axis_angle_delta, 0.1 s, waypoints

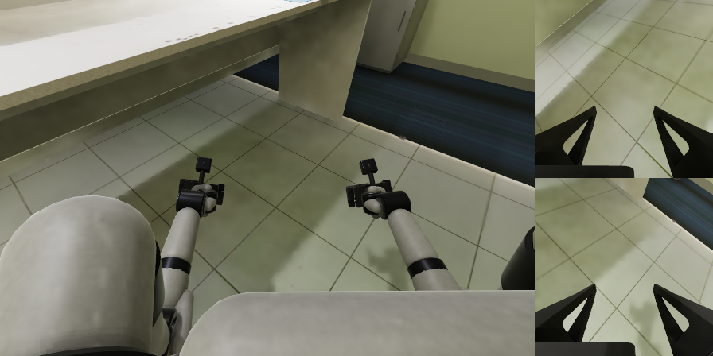R 593 -265 -458, 75 -9 -66, 4 -98 18, 89. L 598 275 -451, 75 12 -65, -1 -98 -20, 89. Base. Camera 63 62 157, 69 0 -72, 0 -100 0

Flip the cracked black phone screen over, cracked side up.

right position: 0.0 0.0 3.0; rotation: -0.41 0.87 -0.27 0.2
left position: 0.0 0.0 3.0; rotation: 0.69 -0.70 -0.16 0.4
